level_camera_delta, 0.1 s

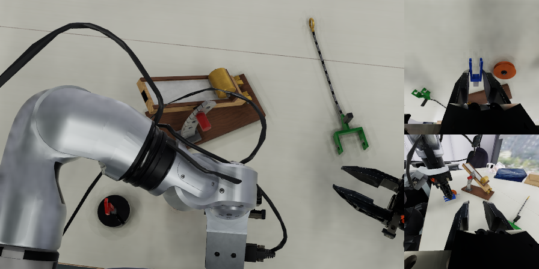R 191 570 149, -85 17 49, 50 0 87, 24. L 33 636 126, 2 99 10, -100 2 8, 21. Camera 681, 0 94 35, 100 0 0

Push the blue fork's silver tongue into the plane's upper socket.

R500500500500500500501 L501497497498500501490
